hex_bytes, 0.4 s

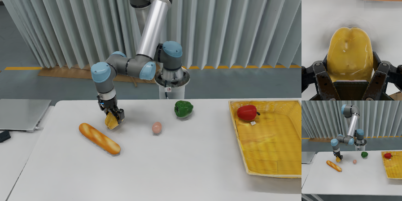R -228 791 678, 0 100 0, -81 0 58, 70. Camera 824, -4 70 71, 100 6 0

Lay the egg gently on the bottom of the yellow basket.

7FB7F464C8008028080D0
